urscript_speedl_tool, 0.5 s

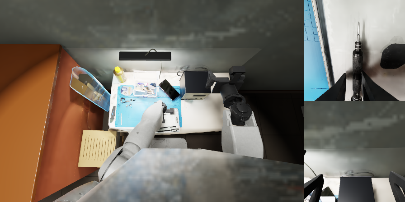R 295 590 284, -1 37 93, 100 1 1, 89. L 45 1054 186, -1 100 1, 4 1 -100, 21. Base. Head 0 75. Camera 1072, 0 97 26, 100 0 0

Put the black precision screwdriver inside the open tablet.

speedl(in_tool([0.000, 0.000, 0.000, 0.00, 0.00, 0.00]), a=5) # right
rq_move(2) # right
speedl(in_tool([0.000, 0.000, 0.000, -0.01, 0.00, 0.00]), a=5) # left
rq_move(196) # left
set_base([0.000, 0.000, 0.000])
set_head([0.00, 0.00])
